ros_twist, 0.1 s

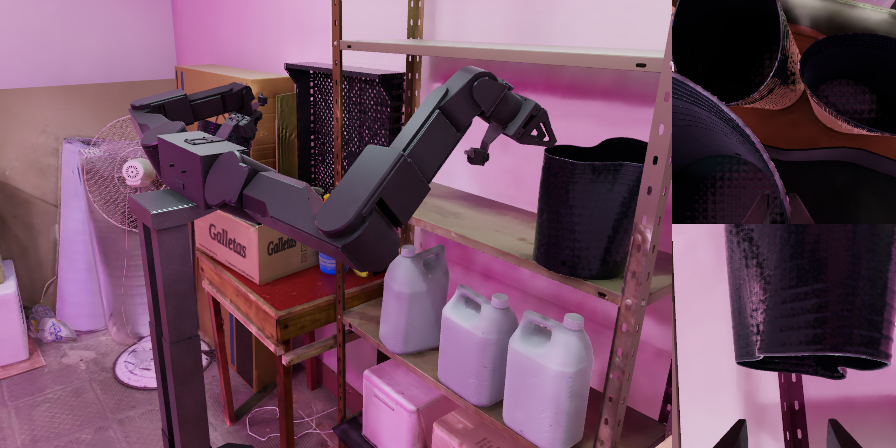R 373 -620 647, 78 -30 -54, 40 91 7, 32. L 424 582 456, 33 26 -91, 32 -94 -15, 8. Camera -502 -1208 848, 55 76 -34, 81 -59 0

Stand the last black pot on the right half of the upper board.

right_twist: {linear: {x: -0.006, y: 0.202, z: -0.047}, angular: {x: -0.02, y: 0.08, z: 0.52}}
right_gripper: {position: 0.036}
left_twist: {linear: {x: -0.060, y: -0.239, z: 0.072}, angular: {x: 0.02, y: -0.38, z: -0.66}}
left_gripper: {position: 0.000}
